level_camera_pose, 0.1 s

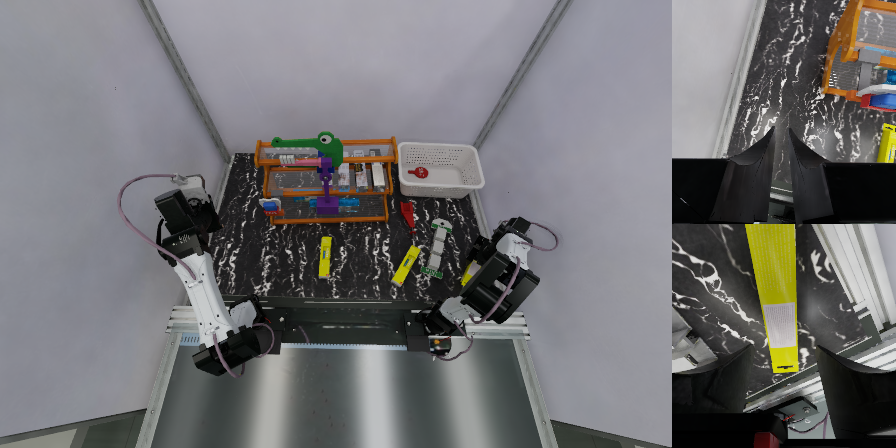R 499 909 326, 15 98 15, 80 -3 -59, 67. L -374 678 409, -16 57 81, 98 0 20, 14. Camera 975, -1 87 49, 100 1 0
R625727331515598515580497441067 L407669352484557581598500520014

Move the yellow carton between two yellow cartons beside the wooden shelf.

R626725335515597520582499443067 L407669352484557581598499520014
